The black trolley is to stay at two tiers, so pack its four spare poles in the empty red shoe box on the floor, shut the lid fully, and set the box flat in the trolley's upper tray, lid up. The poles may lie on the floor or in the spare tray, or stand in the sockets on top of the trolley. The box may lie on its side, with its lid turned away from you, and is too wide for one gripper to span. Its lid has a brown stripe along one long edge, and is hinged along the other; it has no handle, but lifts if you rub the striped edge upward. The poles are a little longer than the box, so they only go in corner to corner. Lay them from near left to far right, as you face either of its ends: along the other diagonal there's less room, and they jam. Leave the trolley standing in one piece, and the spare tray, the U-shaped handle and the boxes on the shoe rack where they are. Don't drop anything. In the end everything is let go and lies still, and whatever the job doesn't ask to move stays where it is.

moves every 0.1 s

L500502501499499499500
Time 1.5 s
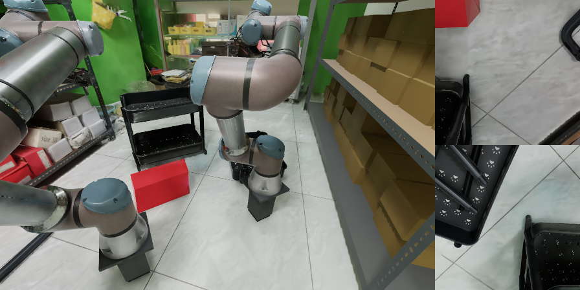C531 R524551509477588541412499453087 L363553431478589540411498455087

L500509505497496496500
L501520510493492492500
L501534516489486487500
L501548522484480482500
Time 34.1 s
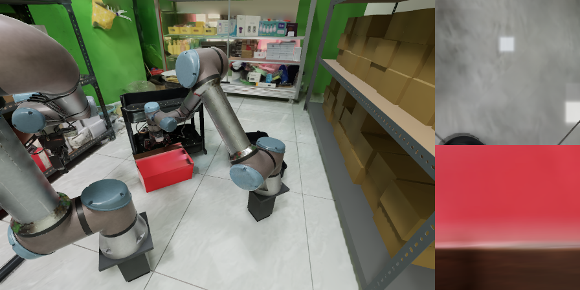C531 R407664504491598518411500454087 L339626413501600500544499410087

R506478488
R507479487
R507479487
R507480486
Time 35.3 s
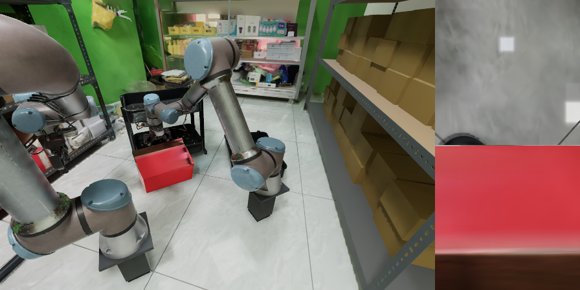C531 R412651495492599515411500454087 L339626413501600500544499410087

R510487480495500497500
R510488480494500497500
R511489479494500497500
R511490479494500497500
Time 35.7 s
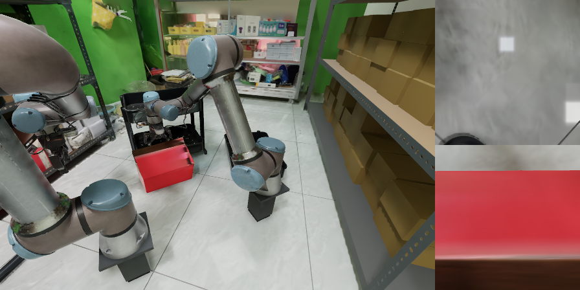C531 R415648490495599510411500454087 L339626413501600500544499410087

R511490478494500497500
R511491478494500497500
R511492478494500497500
R512493478494500497500
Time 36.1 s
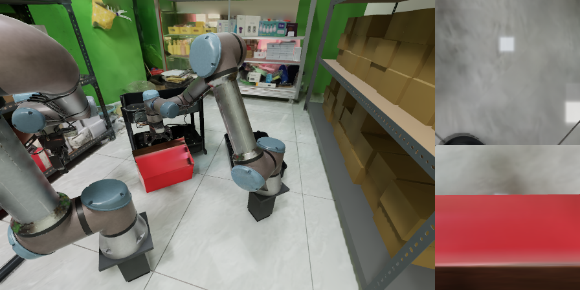C531 R417646485497600505411500454087 L339626413501600500544499410087

R512493478494500497500
R512494478494500497500
R512495477494500497500
R512496477494500497500
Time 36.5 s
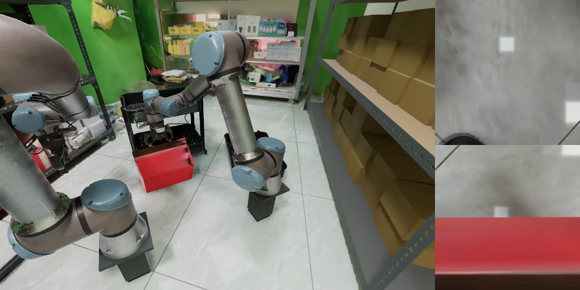C531 R420645480500600500411500454087 L339626413501600500544499410087

R512497477494500497500
R512497477494500497500
R512497477495500498500
R512498477496500498500
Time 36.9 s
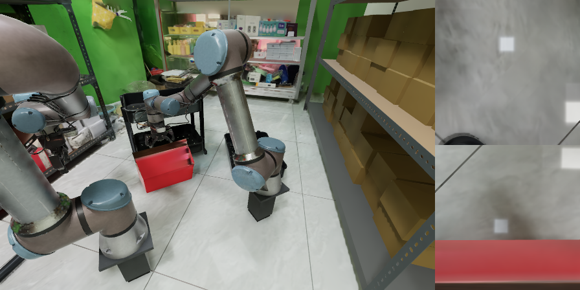C531 R423644474502600496411500453087 L339626413501600500544499410087

R512498477496500498500
R512499477497500499500
R511499478
R511500478
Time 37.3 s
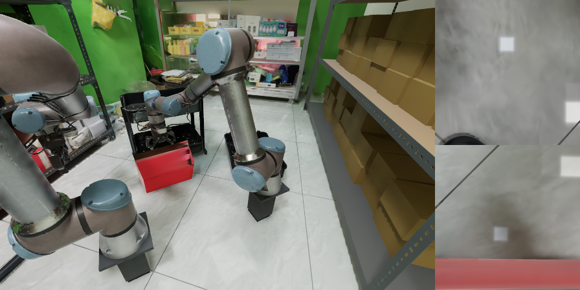C531 R426644469503600493411500453087 L339626413501600500544499410087

R511501478
R511502478
R511502478
R511503478
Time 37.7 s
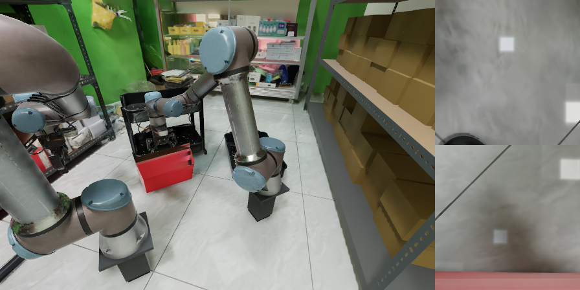C531 R428645464504600493411500453087 L339626413501600500544499410087

R511504478
R511505479
R511506479
R511507479
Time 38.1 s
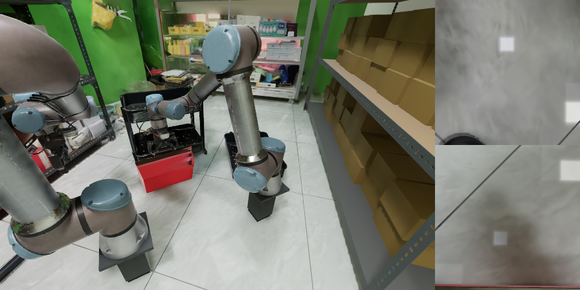C531 R431646459504600493411500453087 L339626413501600500544499410087

R511508479
R511509480
R510510481
R508508485
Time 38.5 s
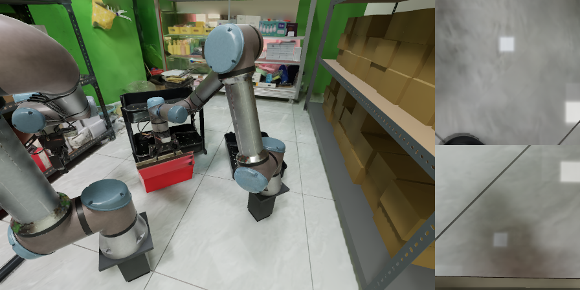C531 R433648455504600493411500453087 L339626413501600500544499410087

R507507486
R507507487
R506506488
R504499492
